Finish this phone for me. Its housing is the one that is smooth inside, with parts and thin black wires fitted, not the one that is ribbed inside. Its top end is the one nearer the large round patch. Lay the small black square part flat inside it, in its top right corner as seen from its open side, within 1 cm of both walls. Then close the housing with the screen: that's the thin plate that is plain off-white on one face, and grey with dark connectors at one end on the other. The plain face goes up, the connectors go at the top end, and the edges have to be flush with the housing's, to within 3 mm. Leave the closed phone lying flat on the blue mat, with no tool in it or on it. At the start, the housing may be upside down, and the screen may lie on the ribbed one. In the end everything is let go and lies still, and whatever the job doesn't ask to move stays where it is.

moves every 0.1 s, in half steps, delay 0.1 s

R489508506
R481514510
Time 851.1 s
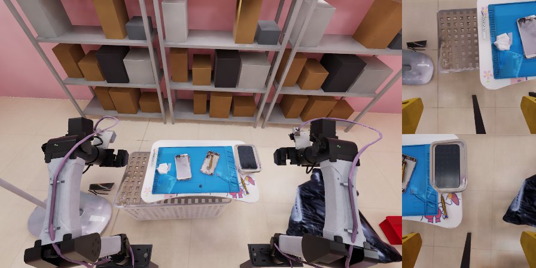C549 R592647347497588547600502502094 L418649345503590544600499497094

R462530523497504499460
R447538533497506499460
R456534533498510501460
R458536541500514500479
R458540543499516498488
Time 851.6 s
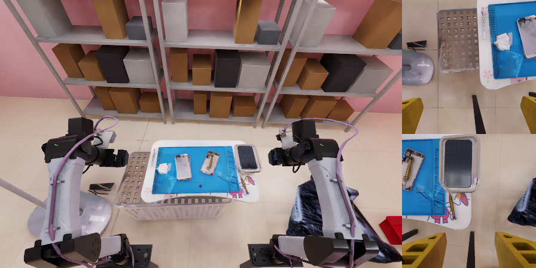C549 R583653351496590544600502505041 L418649345503590544600499497094

R444546548499514498500
R460536540500512500500
R462536539502514499500
R458536541502516499500
R444544544499514498500
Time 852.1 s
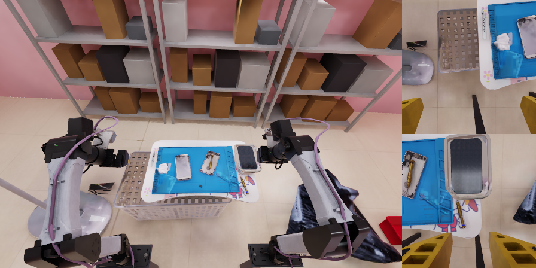C549 R573661357498591542600502501034 L418649345503590544600499497094

R456538537499512498500
R459540538499514498500
R457538539502514499500
R444544544500512500500
R456536537500510500500
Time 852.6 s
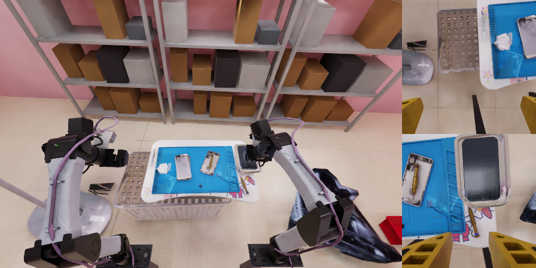C549 R562669364500592539600502497034 L418649345503590544600499497094

R456534540502512499500
R452528542504512498500
R440530548504512498500
R452522542504510500500
R455524543504512500500
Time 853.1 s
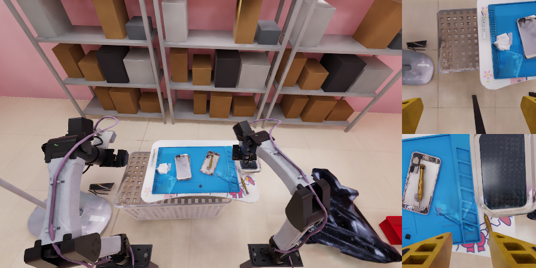C549 R551679370501593535600501495034 L418649345503590544600499497094

R453526544504512500500
R439530551504512500500
R451528540504510498500
R452530537501510497500
R451528540501510497500
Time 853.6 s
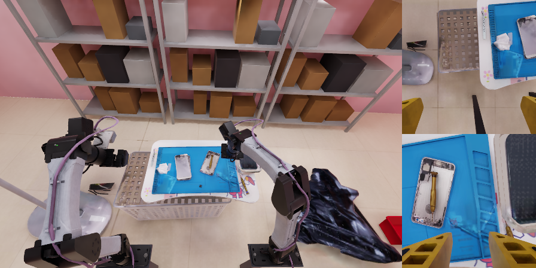C549 R541686376502594534600501491034 L418649345503590544600499497094

R441534546502510499500
R454534529498508496500
R459540525497510495500
R457540530498510496500
R452544533500510496500
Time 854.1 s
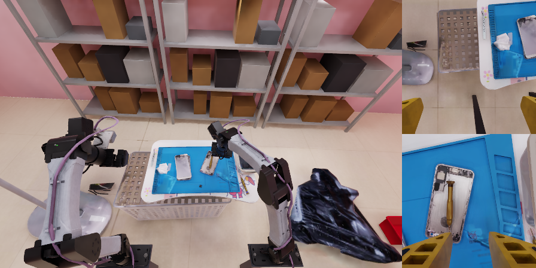C549 R530693383503594533599501488034 L418649345503590544600499497094

R460554524497508495500
R472556515496508493500
R482548512497506495500
R488534511500506496500
R491528509503506496500
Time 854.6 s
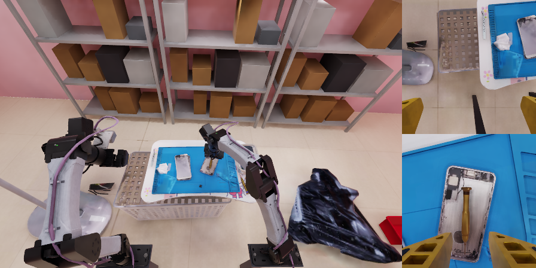C549 R522704388504595531599501485034 L418649345503590544600499497094

R493524508503504496500
R495524507
R498530505
R499532503
R502532499499502494500
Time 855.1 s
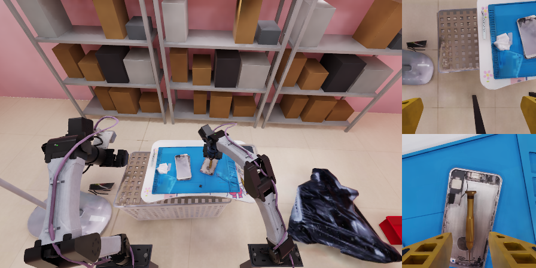C549 R521707390503595532599502484034 L418649345503590544600499497094

R504534495499502494500
R504538495499502494500
R504532495499502494500
R504522498499502494500
R504518498499502494500
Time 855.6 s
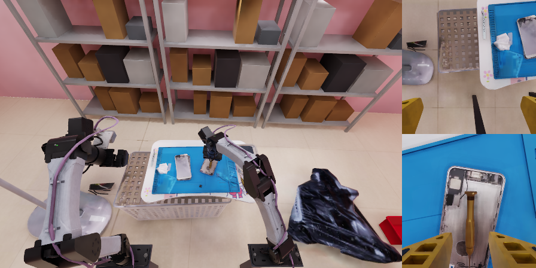C549 R521709390503595532599502484034 L418649345503590544600499497094

R503518496499502494500
R503518496499502494500
R503518496499502494500
R504518495498502492500
R504518495498502492500
R504516495499502494500
R505512497
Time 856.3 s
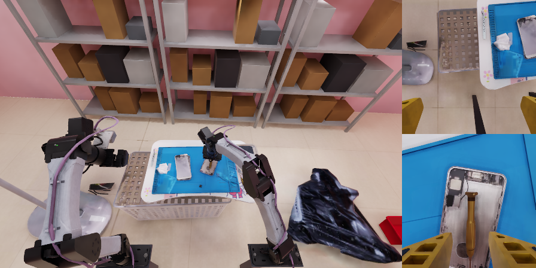C549 R520710390504595532599501484034 L418649345503590544600499497094

R505510497
R505510497
R504510495
R504510495
R504510495
R504510495
R504510495
R504512495
R504512495
R504510495
R505508497
R504508498
R504508498
R504508498
R504508498
R503512496
R503516496
R500526496498504496500
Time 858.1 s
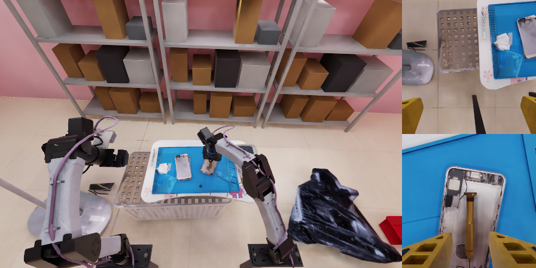C549 R521711390505594533599501483034 L418649345503590544600499497094

R499534494
R497540495
R497540495499504498500
R497532499
R498526501
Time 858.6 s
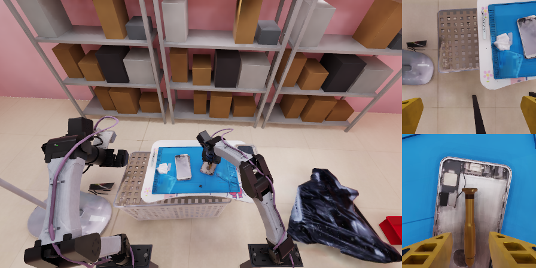C549 R520716389506595531598499482034 L418649345503590544600499497094

R498522501
R500524500500504500500
R500520500
R502520499
R501520497
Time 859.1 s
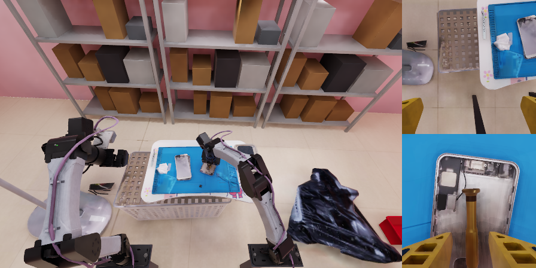C549 R520719389506595532598500480034 L418649345503590544600499497094

R501518497
R501514497
R501512497
R503510496
R503510496
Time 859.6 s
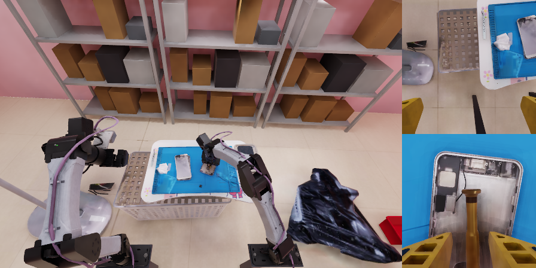C549 R520721389506595532598501480034 L418649345503590544600499497094

R503510496
R503508496
R503508496
R503508496
R503508496
R503508496
R503508496
R502506499
hold
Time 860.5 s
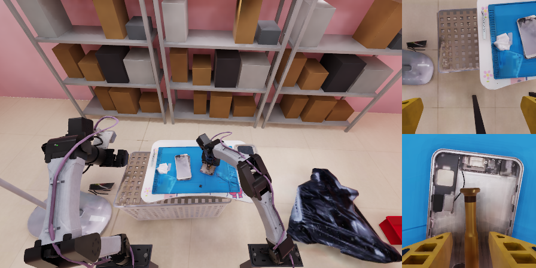C549 R520721389506595532598500480034 L418649345503590544600499497094

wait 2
R500502500499500498495
R500502500499500498495
R502502499499500498494
R502502499499500498494
R502502499499500498494
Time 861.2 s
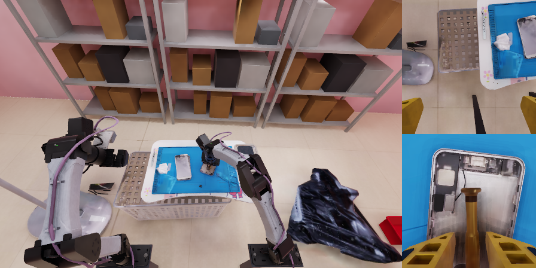C549 R520722389507594532598500480029 L418649345503590544600499497094

R504502498499500498494
R504502498499500498494
R504502498499500498494
R504502498497500499494
R504502498497500499494
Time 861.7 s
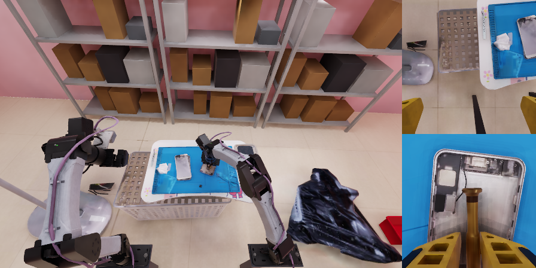C549 R520722389507594533598500480017 L418649345503590544600499497094

R504502498497500499494
R504502498497500499495
R504502498497500499495
R504502498497500499495
R504502498497500499507
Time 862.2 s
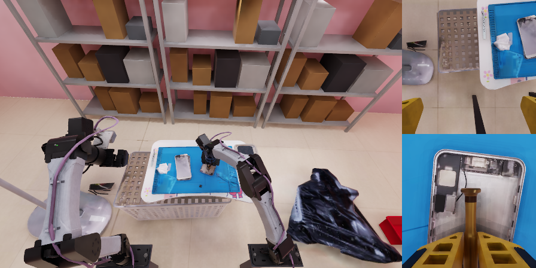C549 R520722389507594533598500480013 L418649345503590544600499497094

R504492498
R502482499
R503458496
R503436494
R514418479
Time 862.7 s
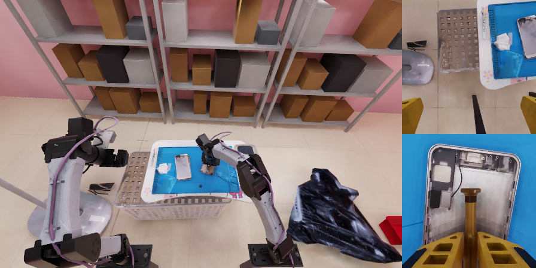C549 R521721388509595530598497480013 L418649345503590544600499497094

R522404465506498503500
R535404447508496507500
R540406440512496509500
R538420443514496509500
R530446450515494510500
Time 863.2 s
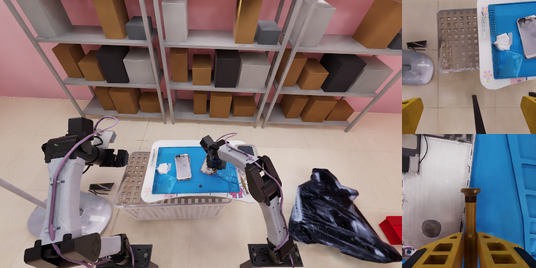C549 R528714376512596525598493480013 L418649345503590544600499497094

R528470455515494510500
R518474474515494510500
R503486494516496512500
R491494509519496515500
R490492510518496513500
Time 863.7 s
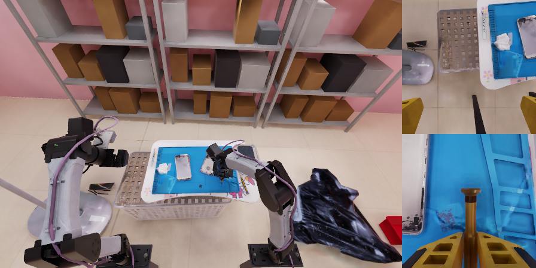C549 R535716366512596525598492482013 L418649345503590544600499497094

R489492513516496512500
R483484523518496513500
R485488522517496514500
R488492516513496511500
R489492513512498509500
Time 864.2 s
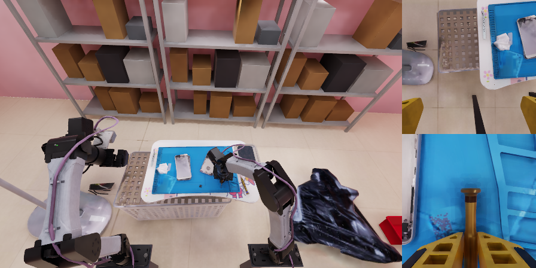C549 R535721366510596527598495482013 L418649345503590544600499497094

R486492512511498508500
R488496511509498509500
R492498511508498507500
R493502508506498506500
R492506507506498506500
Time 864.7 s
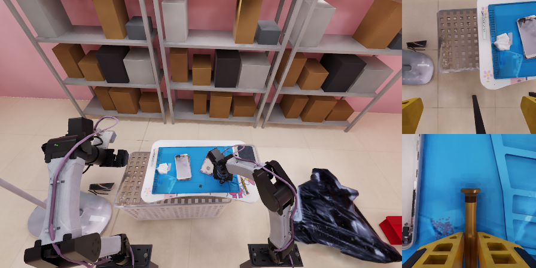C549 R535722366509595529598496482013 L418649345503590544600499497094

R492504507506498506500
R492504507506498506500
R492504507506498506500
R492504507506498506500
R492504507506498506500
R492504507506498506500
R492504507506498506500
R492504507506498506500
R493504508506498506522 L505504504
R493504508506498506522 L510510510498498501500
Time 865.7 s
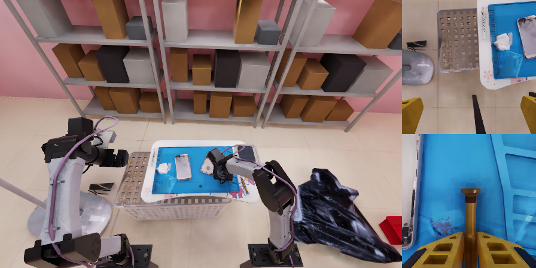C549 R535722366510595529598496482016 L418649345503590544600499497094

R487494509507498508513 L521522523497496499500
R477486512508496514500 L530534534496492500500
R474462512508496514500 L539548547493488499500
R474438512508496514500 L541554555494484501500
R474436512508496514500 L526540545496486500500
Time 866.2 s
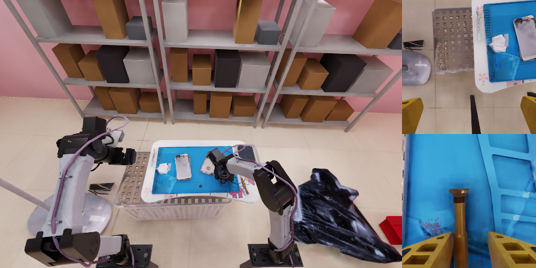C549 R537722366512595529598493481033 L425653350503591542600498497094

R463416504503500514500 L525538546496484502500
R453400493499504514500 L528538548496482502500
R455408492500504513500 L522534540496484502500
R444422476491508514500 L528536539496486502500
R439442458482512512500 L524536540498484501500
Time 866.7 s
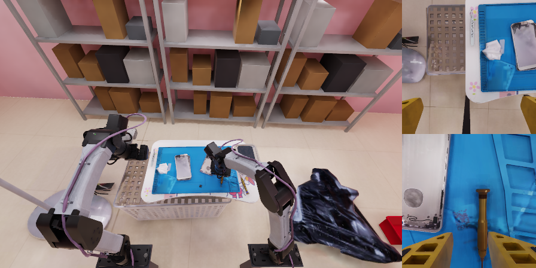C549 R531712367508596527598497481033 L432661359501592539600498502094

R436450457480514513500 L524534537497486504500
R427470453474516512500 L531540540496488502500
R428484443469518510500 L529540541496486502500
R427488441467520511500 L527536542496486502500
R431496444472520511500 L532536546496486502500
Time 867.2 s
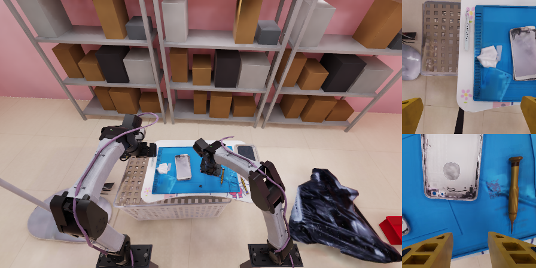C549 R516706362504599515597500474033 L439669365499594535600498508094

R441500450475518513500 L534532550499486503500
R455502458481516510500 L531524545501488502500
R469508471488512511500 L525520539502488504500
R475508484494508510500 L518514533502488504500
R479508491499504510500 L514512531502490504500
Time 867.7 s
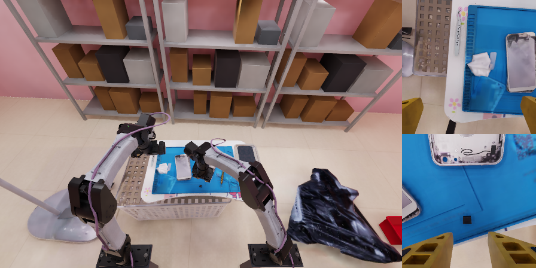C549 R507709355502600502594499466033 L446676373497595532599499512094

R482512492500502509500 L512510526501492502500
R484516491500502509500 L509510520499492503500
R485510492499502507500 L506504515499494503500
R484508495500500509500 L507506512500494504500
R485506497502500508500 L506506511500496504500
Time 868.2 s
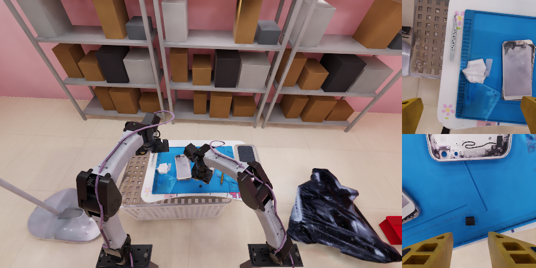C549 R506712355500600502593501464033 L448678377496595532599499516094

R486510496502500508500 L507510512500496504500
R489510497502500508500 L506510515499496503500
R489506497502500508500 L505508513
R487500498502500508500 L501504511
R487494498502500508500 L501500506
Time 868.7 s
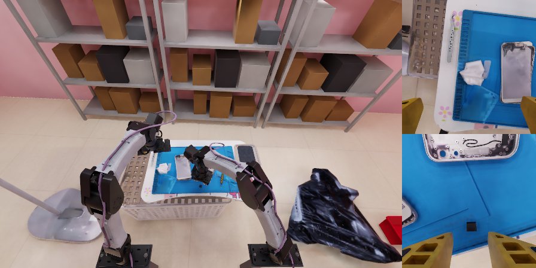C549 R506715355499600502593502464033 L450680378496595531599499517094

R489492497501500506500 L500498504
R490492494501500506500 L500500504
R492492493 L500500504
R492492493 L500500504
R492492493 L498500505
R490490494501498506500 L498500505
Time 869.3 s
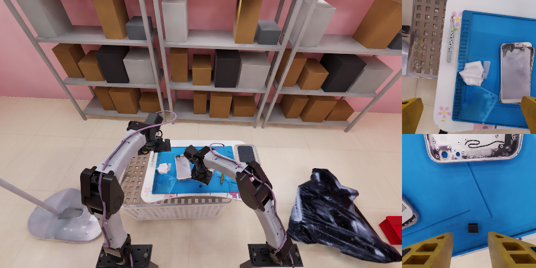C549 R506715355498600503593503463033 L450680378496595532599499517094

R490490494501498506500 L498502505
R491488496 L499502503
R492488498 L499502503
R494488497 L499502503
R494488497 L497502504
R494488497 L497502504
R492486498 L499502503
R492486498 L499502503
R492486498 L497502504
R492486498 L499502503
R492486498 L499502503
R492486498 L497502504
R495486498 L497502504
R496486500 L499502503
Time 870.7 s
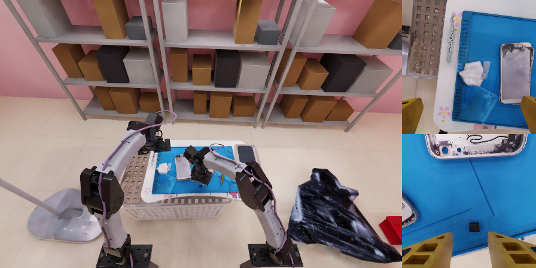C549 R505716354497600502593503464033 L450679378496595532599499517094

R497486499 L499502503
R498486501 L497502504
R498486501 L499502503
R498484501 L499502503
R498484501 L499502503
R498486501 L499502503
R498490501501500502500 L497502504
R498494501 L497502504
R499498498500502500500
R499504498
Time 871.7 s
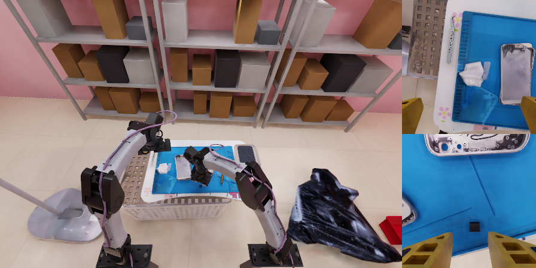C549 R505716354497600502593504464033 L450680379495595532599499517094

R501510497499504498500
R501514497496504497500
R503518496495504496500
R504524495495502496500
R504528495494502494500
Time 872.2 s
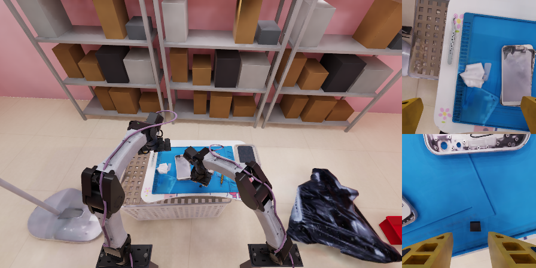C549 R505717354497600502593503463033 L450680379494595532598500518094

R504530495494502494500
R504532495494502494500
R504528495494500494500
R503528496495500496500
R503528496495500496500
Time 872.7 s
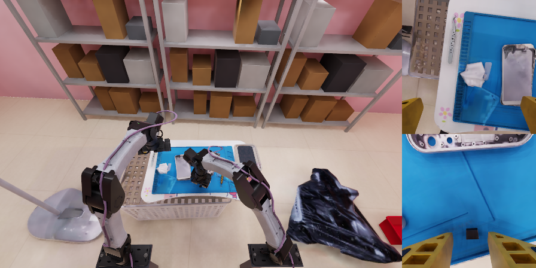C549 R505720353499600499593500462033 L450680379494595532598500518094

R503528496495500496500
R504530495494500494500
R504530495494500494500
R504530495495500496500
R500500500500500500500
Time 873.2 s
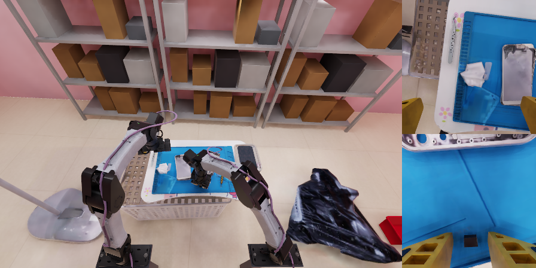C549 R505723353500600498593499462033 L450680379494595532598500518094

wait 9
R500504500500500500495
R500506500500500500495
R502506499500500500494
R502506499499500498494
R504504498499500498494
R505504497499500498494
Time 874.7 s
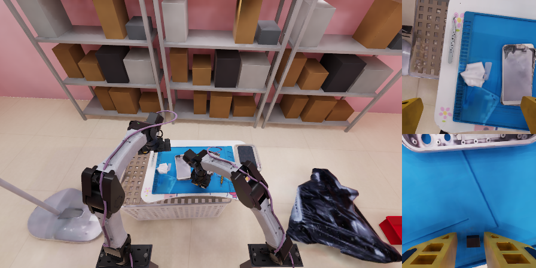C549 R505723353500600499593500462024 L450680379494595532598500518094

R504504498499500498494
R505504497499500498494
R505504497499500498494
R504504498499500498494
R504504498499500498494
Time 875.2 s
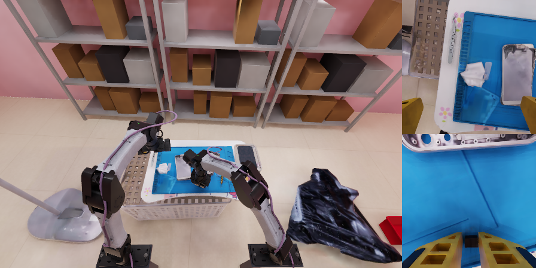C549 R505723353500600499593500462015 L450680379494595532598500518094

R504504498499500498495
R505506497499500498495
R504504498499500498495
R504504498
R504494498499500498507
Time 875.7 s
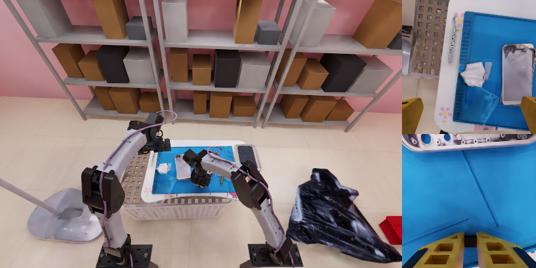C549 R505723353500600499593500462011 L450680379494595532598500518094

R504484498
R504462500
R504438503500500500500
R502418517505498509500
R502406533510498518500
